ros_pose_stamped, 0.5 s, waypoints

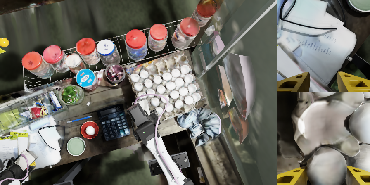R 278 -264 152, 19 -18 -97, 12 -97 20, 40. L 209 320 167, 15 -22 -96, -82 -57 1, 30. Camera 350 -231 1235, 4 -1 -100, -24 -97 0
right_pose: {position: {x: 0.2784, y: -0.2644, z: 0.1519}, orientation: {x: 0.989, y: 0.067, z: 0.087, w: 0.097}}
right_gripper: {position: 0.0405}
left_pose: {position: {x: 0.2092, y: 0.3203, z: 0.1667}, orientation: {x: 0.880, y: -0.457, z: 0.116, w: 0.065}}
left_gripper: {position: 0.0300}

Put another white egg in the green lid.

right_pose: {position: {x: 0.2762, y: -0.2301, z: 0.2057}, orientation: {x: 0.986, y: 0.110, z: 0.097, w: 0.084}}
right_gripper: {position: 0.0362}
left_pose: {position: {x: 0.2098, y: 0.3200, z: 0.1676}, orientation: {x: 0.879, y: -0.459, z: 0.114, w: 0.064}}
left_gripper: {position: 0.0302}
